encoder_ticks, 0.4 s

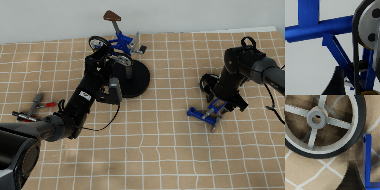R joints 7 115 -75 2 56 60, 364 -247 24, -3 2 -100, -79 -61 1, 49. L joints -20 123 -57 8 -61 81, 495 64 132, 87 -49 -1, -4 -6 -100, 63. Camera 12 26 776, 48 -6 -88, -13 -99 0
2130,3358,1190,2067,2682,2728,49,1819,3446,1398,2138,1349,2974,63

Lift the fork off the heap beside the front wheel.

2129,3357,1190,2068,2682,2727,8,1819,3446,1398,2138,1349,2974,64
